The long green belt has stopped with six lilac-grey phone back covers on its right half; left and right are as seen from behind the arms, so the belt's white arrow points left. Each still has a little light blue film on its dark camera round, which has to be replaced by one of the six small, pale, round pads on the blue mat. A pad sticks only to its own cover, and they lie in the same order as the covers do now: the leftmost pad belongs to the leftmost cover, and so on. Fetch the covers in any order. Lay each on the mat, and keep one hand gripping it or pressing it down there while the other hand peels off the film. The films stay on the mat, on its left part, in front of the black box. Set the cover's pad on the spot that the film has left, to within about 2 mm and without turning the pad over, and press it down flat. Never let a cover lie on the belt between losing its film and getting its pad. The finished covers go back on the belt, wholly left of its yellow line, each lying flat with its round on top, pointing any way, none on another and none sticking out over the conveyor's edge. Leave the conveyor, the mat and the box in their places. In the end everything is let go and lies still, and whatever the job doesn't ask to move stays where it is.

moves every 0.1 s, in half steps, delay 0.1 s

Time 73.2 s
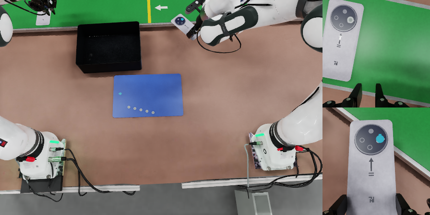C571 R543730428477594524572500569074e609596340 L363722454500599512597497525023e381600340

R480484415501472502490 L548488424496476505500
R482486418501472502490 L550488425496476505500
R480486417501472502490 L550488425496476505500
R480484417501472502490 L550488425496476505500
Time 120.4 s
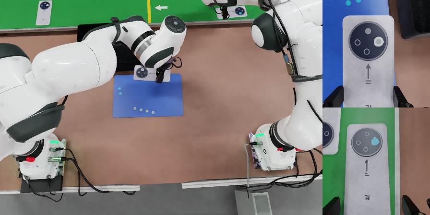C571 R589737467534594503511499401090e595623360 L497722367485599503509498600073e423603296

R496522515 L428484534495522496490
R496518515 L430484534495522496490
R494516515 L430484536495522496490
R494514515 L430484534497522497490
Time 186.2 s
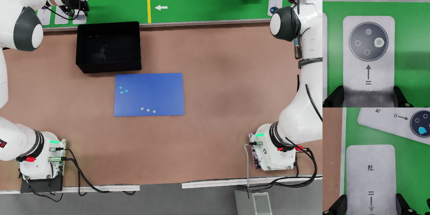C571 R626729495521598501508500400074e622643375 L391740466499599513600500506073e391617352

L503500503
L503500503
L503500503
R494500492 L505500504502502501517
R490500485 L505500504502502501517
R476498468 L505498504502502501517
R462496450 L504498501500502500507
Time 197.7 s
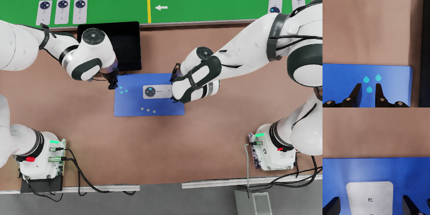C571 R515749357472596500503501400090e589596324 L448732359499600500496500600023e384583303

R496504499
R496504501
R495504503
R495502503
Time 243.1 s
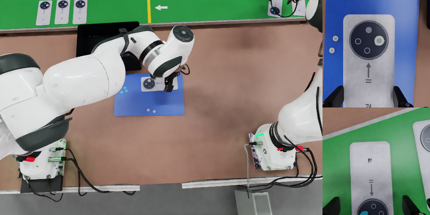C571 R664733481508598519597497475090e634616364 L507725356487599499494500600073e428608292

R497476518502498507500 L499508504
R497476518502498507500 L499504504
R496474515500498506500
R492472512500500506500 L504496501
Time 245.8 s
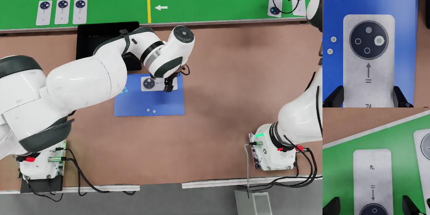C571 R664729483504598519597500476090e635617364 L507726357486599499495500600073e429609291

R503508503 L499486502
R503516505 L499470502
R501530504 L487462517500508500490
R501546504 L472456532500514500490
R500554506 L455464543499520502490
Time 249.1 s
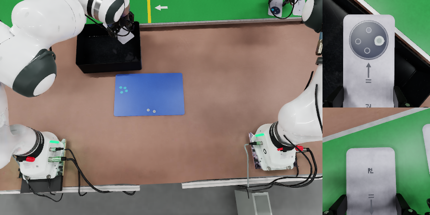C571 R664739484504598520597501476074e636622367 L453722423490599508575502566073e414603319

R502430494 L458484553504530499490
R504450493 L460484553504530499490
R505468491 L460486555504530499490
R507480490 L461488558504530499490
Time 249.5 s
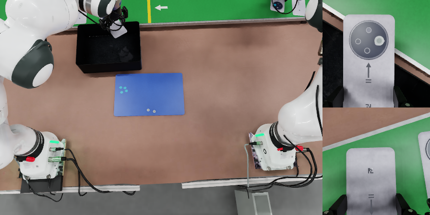C571 R664731485503598520597502477074e636619366 L444721432492599509584502554073e410603324

R507484490 L460490559504530499490
R507484490 L462492562504530499490
R507484490 L463496564506528500490
R507484490 L463498566506528500490
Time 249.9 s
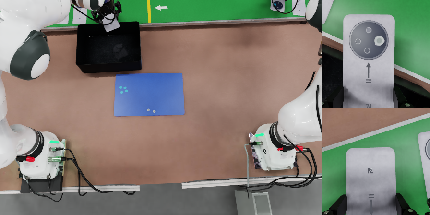C571 R664731485503598520597502477074e636618365 L437720439494599510590501543073e407603329

R507486490 L465502567504528499490
R505490491 L466502567504528499490
R502496492 L468502570504528499490
L470502569504528499490
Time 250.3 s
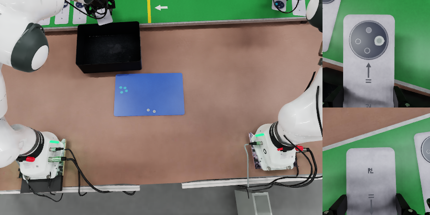C571 R664729484505598520597500477074e636617364 L428720450495599512596501529073e404606335

L470502569502528499490
R501502502 L471506567502526499490
R501502504 L469510564501526498490
R500500506 L473526559501524498490
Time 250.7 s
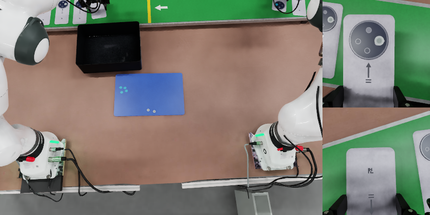C571 R664729483505598520597500476074e635616364 L421721459496599513599502516073e402610340

R500500506 L478538554501522498490
R500500506 L488556542501518498490
R500500506 L499562533501512498490
R500500506 L508550523503508497490
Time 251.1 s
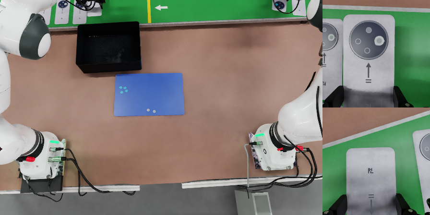C571 R664729483505598520597500476074e635616364 L415726464497599512600502508073e400614346

R500500506 L515542519505506497490
R500500506 L517534515505504497490
R501502504 L517526513505502497490
R501502504 L515518513505502497490
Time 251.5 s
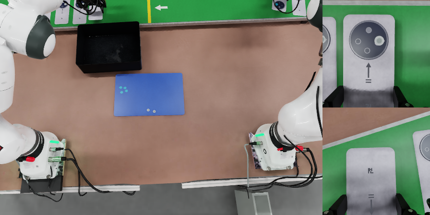C571 R664729484505598520597500476074e635616364 L415735465497599511600502506073e400619349

R501504502 L513516514505502497490
R501504502 L513514512505502495490
R501504502 L513514512505502495490
R501504502 L513514512505502495490
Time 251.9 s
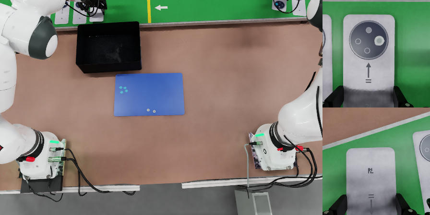C571 R664729484505598520597500476074e635616364 L415738466498599511600502506073e401621350

R501504502 L513514512505502497490
R501504502 L513512512507502498490
R501504502 L513508512507502498490
L514506510507502498490
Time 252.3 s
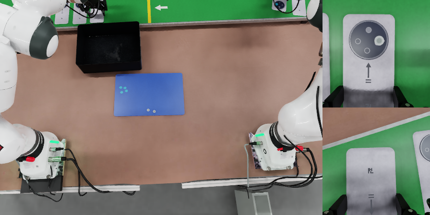C571 R664729484505598520597500476074e635617364 L415739466498599511600502506073e401622351

L514504510505502497490
L514504508
L514504508
L514504508
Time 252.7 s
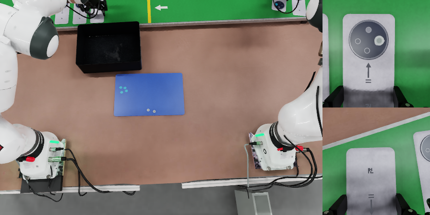C571 R664729484505598520597500476074e635617364 L415740466498599512600502505073e401622351

L510502507
L507500504
L505500504
hold
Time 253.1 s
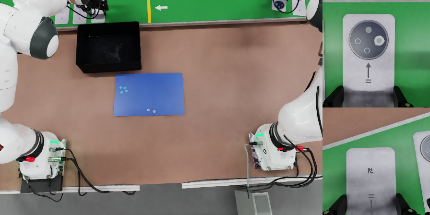C571 R664729484505598520597500476074e635617364 L417740467499599513600501505073e401622351

hold
R493498494 L502498501501500498517
R485498487500504500490 L504498501500498500517
R468496474500508500490 L502496501500498500517
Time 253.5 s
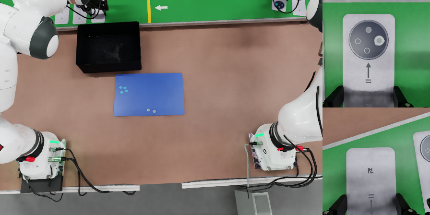C571 R664729484505598520597500476074e635617364 L417740467499599513600500505078e401622351

R453496462500510500490 L500496500500498500507
R438492447500512500490 L496492499
R432488433500512500490 L496488499
R425482421500514500490 L495472496
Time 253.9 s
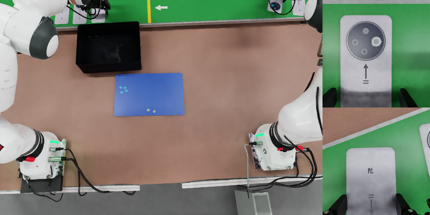C571 R658731482506598520595500470074e632615363 L418740468500599514600500504090e401622351

R421478411500516500490 L495456496
R419478404500518500490 L493444494
R436480418500514500490 L491446489
R442482419500512500490 L489438480495496503500
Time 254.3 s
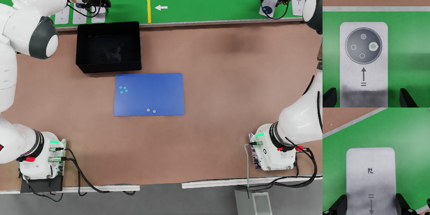C571 R648730475507598519593500463074e627610359 L419737469500599516600499504090e400621351

R447484423500512500490 L487430473493494502500
R445486422500512500490 L489428466493492504460
R439486422500514500490 L489426457493490504460
R430486418500514500490 L492436446492484506460
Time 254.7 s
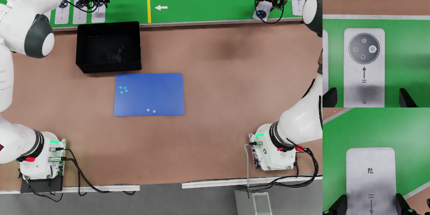C571 R638730467509598518590500456074e622604354 L419728470502599516600497505071e399618349

R424486414500516500490 L494448434492480506460
R422486409500516500490 L493456423492478508469
R441484423502512501490 L487468430493482509474
R441484421502512501490 L483474427492480508490
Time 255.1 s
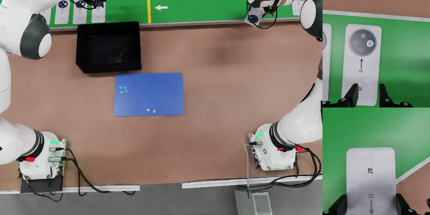C571 R628730460511598517586499449074e618601350 L422723466502599515599496512029e400614345

R440484419501514502490 L481480426492478508500
R433486415501516502490 L480484424493476509500
R442486425501512502490 L480484432493480509500
R441486423501512502490 L480484432495480509500
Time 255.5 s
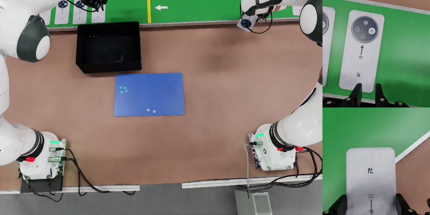C571 R619730452513598517582499443074e614598345 L424723460501599513598496520023e401611342

R439486421501514502490 L482482432495480509500
R433486415501516502490 L483484429495478509500
R444486426501512502490 L482484437497482510500
R441486423501512502490 L482484437498480508500
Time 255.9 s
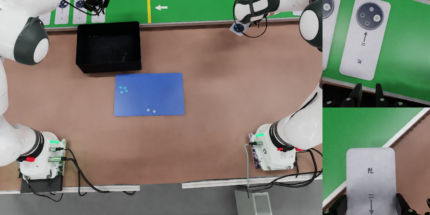C571 R610730445514598516577499437074e611595340 L425723454500599511596497528023e402608338

R439486422501512502490 L483484435498480508500
R432488416499516502490 L482484431496478507500
R444488426499512504490 L480482438496482507500
R443488422499512504490 L481482436498480508500
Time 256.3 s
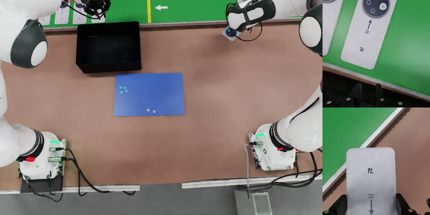C571 R598730436516597516572500430074e608593336 L427723448499599510593497537023e403605335

R444486420497514503490 L481482436498478508500
R440486412498516501490 L482484431498478508500
R449486421498512501490 L482484439498482508500
R448486421498512501490 L482484437498482506500
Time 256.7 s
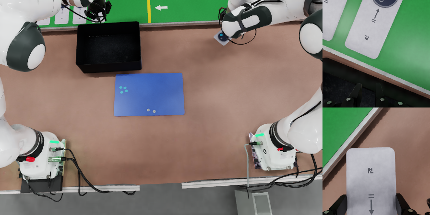C571 R590730430517597515567500426074e607592333 L428723443498600509590497544023e403603332

R446486418497514503490 L482484437498480506500
R440486412497516503490 L484484431496478505500
R451486422498512501490 L482484439496482507500
R449486421498512501490 L482484437498482506500
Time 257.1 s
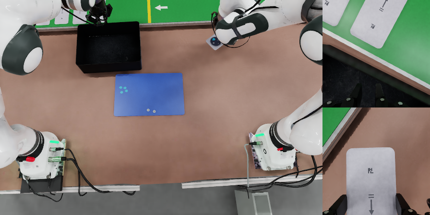C571 R581730423517597515561501421074e605591329 L430723438498600508586497552023e404601329

R446486418498512501490 L482484437498480506500
R440488412495516503490 L484486431498478506500
R451488422495512503490 L482484439496482505500
R448488421495512503490 L482484437496480505500
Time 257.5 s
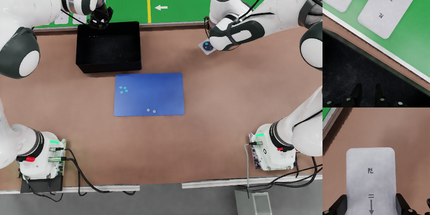C571 R571730415518597513555501417074e603590326 L432723432498600507581498559023e403599326

R446488420498514501490 L482484437496480505500
R437488414498516501490 L484486431498478506500
R451486424496512501490 L482486439498482506500e466466467
R448488425496512501490 L484486437498482506500e464464467
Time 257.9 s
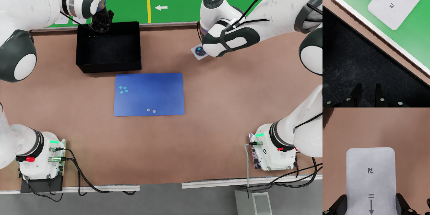C571 R562731407519597512549501413074e601590324 L433723427497600506576498565023e403597323

R448488427496512501490 L485486435497480503500
R438490424498516501490 L486484432498478501500
R448492433498512501490 L486486438497482503500
R448496433496512501490 L488486438499484504500
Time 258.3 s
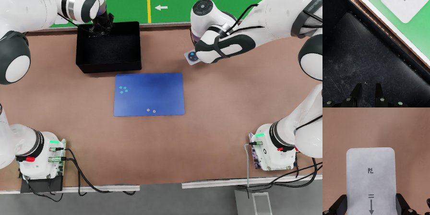C571 R553731399520597511543502410074e599590322 L434723422497600505569499572023e401595321

R451500436496512501490 L488486440499484504500
R448504435496514501490 L486488438499482504500
R442510434494514500490 L484488437499482504500
R438516433494516500490 L484486437499482504500
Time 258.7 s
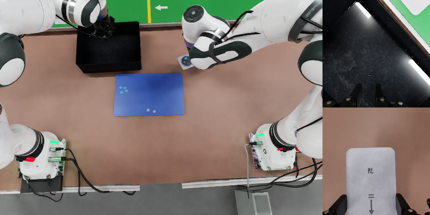C571 R545731392520597511537503407074e597590320 L436723416497600504564499577023e400593319

R437522435494516500490 L484486437497482503500
R437524436494516500490 L484486437497482503500
R437526436494516500490 L484488437497480503500
R437526435494516500490 L484488437499480504500
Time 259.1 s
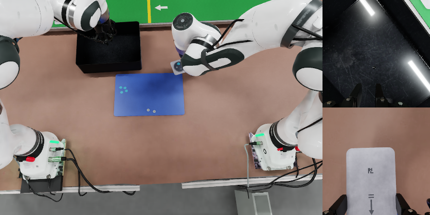C571 R536733385520597510531503405074e593592319 L438723411497600503558499582023e399592316

R436524434494516500490 L484488437499480504500
R436524434492516500490 L484488437499482502500
R437524435492516498490 L484488437499482502500
R437524435492516498490 L484488437499482502500
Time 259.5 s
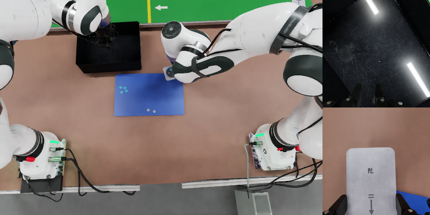C571 R526736377520598508523503403074e587595317 L439723405497600503549499587023e397590314

R437524435494518498490 L484488437498482501500
R437524435494518500490 L484488437498482501500
R437524435494516500490 L484490437498482501500
R437524435494516500490 L484490439499482502500
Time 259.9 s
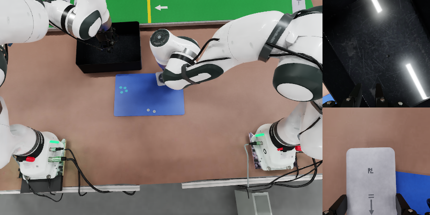C571 R518739371521598507516503401074e583598316 L441723400498600502543499590023e395589312

R437522435492516500490 L486490438499482502500
R439526435492516498490 L486490438499482502500
R439530435492516498490 L487490436498482501500
R451542445494514498490 L486490438498482501500
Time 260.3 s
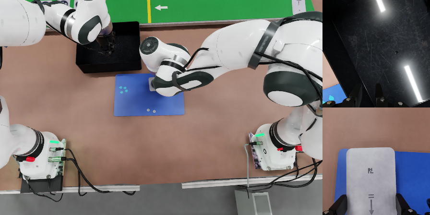C571 R509741363521598505509503400074e577602315 L442723395498600502535499594023e393587310

R463552454494510498490e452540478 L486490438498482501500
R481552465494508498490e457536477 L486490440498482501500
R489548478494504500490 L488492438499482502500
R494534486 L488492438500482500500
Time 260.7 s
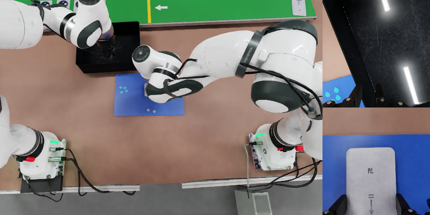C571 R504748358522597503504502400074e572606313 L443723389498600501527500596023e391586308

R494522490 L488492438500482500500
R496512491495500503490e486510477 L486492438498482499500
R497508489495500503490e487508473 L486492438498482499500
R496506486495498503490 L486492438498482499500
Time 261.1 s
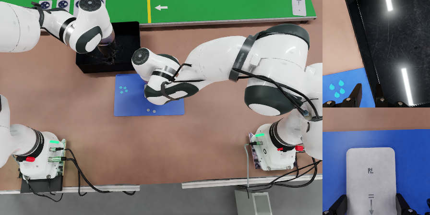C571 R504751359523597503503502400074e569609312 L445723384499600501519499598023e388585307

R496508484495496503490 L488494438498482499500
R496508484495496503490 L489494437498484499500
R497508489493498502490 L491496437498484501500
R499506489493498502490e489506478 L491498437498486501500
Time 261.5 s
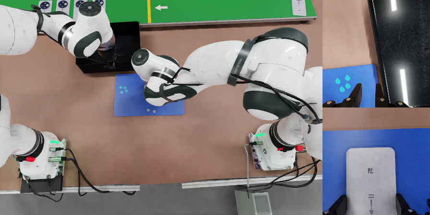C571 R503752358523597503503503400074e568609310 L446723379500600501510499599023e386584306

R499506489493498502490e491506474 L493500438500486500500
R498504491496498501517 L493502438500488500500
R498502491498498499517 L491504437500488500500
R500500492500500500517 L491506437498488499500
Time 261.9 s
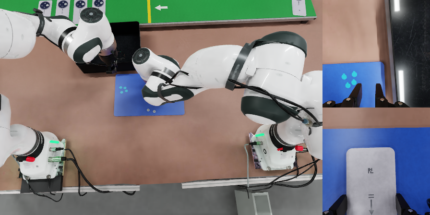C571 R503752357522598501504501400078e567610308 L448724373500600501504499600023e385583305

R502498499498500499507 L490506439498490499500
R506490502499500504500 L489508443498492501500
R510482503498500506500e512484487 L491510443498492501500
R519482499499500518500e530464490 L490510447498494501500
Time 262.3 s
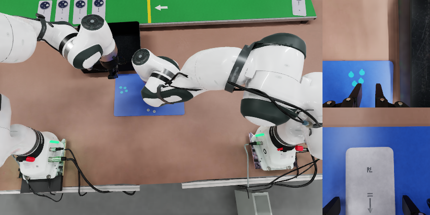C571 R503752357521598501504500400090e567610307 L449727368500600501499499600023e384583304

R528484496500500529500 L491512450
R546486490499500539500 L490512454
R561482484496502545500 L490514456
R556476478495502534500 L488510461
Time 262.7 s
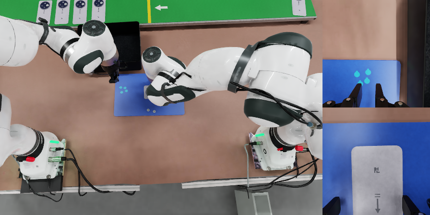C571 R503753360508600502504502400090e569608306 L450728365500600501498499600023e385583304

R553472475493500531500 L487510465
R543470475494500529500 L488508468
R534472476495498532500 L488508470
R529474479497498524500 L490508470
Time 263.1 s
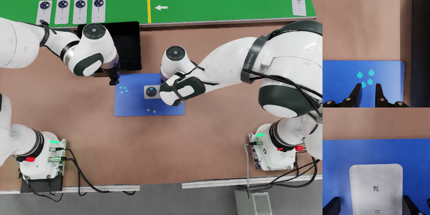C571 R509753359492600501503501400090e575602310 L450729363501600501499499600023e385583303

R528474483498498522500 L490508470
R525472484498500522500 L490510470
R523472484497500524500 L489510472
R523470486498498520500 L489510472
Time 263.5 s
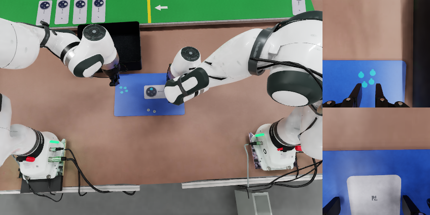C571 R512754359481598500503500400090e579600316 L450730362501600501499499600023e385583303

R522470489500498516500 L489510472
R515468490501498513500 L489510474
R510468488502498509500 L489508474
R506468487 L488508476
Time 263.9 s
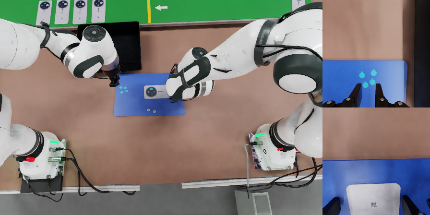C571 R514754359474597499503499400090e583599322 L450730362501600501499499600023e385583303

R506470487 L488508476
R506470487 L488508476
R507470490 L489506478
R507472491 L494502486
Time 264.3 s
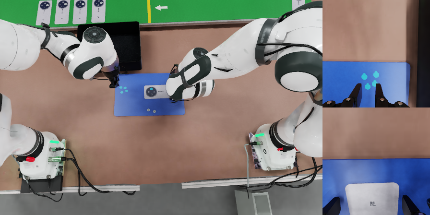C571 R514753358473596499503500400090e584599322 L449731359500600500497500600023e385583303

R507478496 L495498495
R505486497 L496494501
R502496499 L497494503
R498504499 L498494501
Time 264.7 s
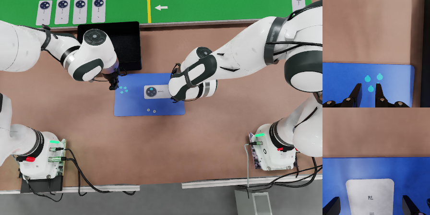C571 R515749357472596500504501400090e587596321 L449732358499600500497500600023e385583303

R496508501 L500494500
R496508501 L501494498
R496508501 L501496498
R496508501
